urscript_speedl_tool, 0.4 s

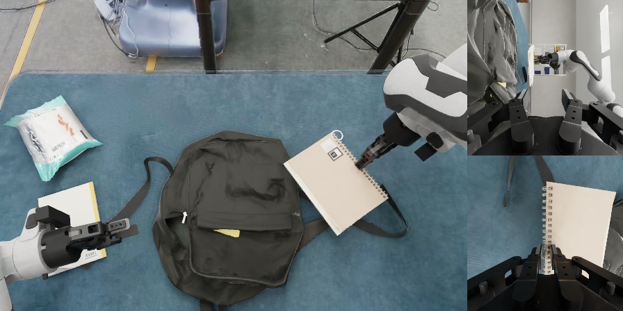R 308 734 294, -35 90 -24, -74 -43 -52, 13. L -229 674 124, 96 0 28, 0 -100 0, 50. Camera 847, -1 92 39, 100 1 0

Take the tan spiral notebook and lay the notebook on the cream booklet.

speedl(in_tool([-0.060, 0.225, 0.020, 0.01, -0.12, 0.21]), a=5) # right
rq_move(254) # right
speedl(in_tool([0.000, 0.000, 0.000, 0.00, 0.00, 0.00]), a=5) # left
rq_move(106) # left
